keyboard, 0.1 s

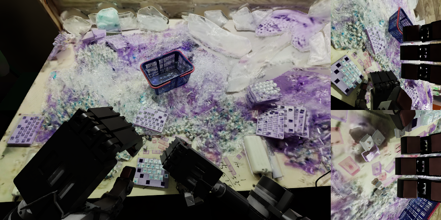R 40 593 130, -86 51 -3, -15 -21 97, 15, tips -21 93 161, -32 111 141, -40 126 113, -37 145 88. L -71 344 83, 97 22 -6, -7 4 -100, 31, tips -20 -100 155, -34 -129 148, -40 -149 123, -38 -168 97. Camera 619, 1 85 53, 100 -2 0

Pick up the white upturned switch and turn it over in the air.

R> s1 x1 L> x1
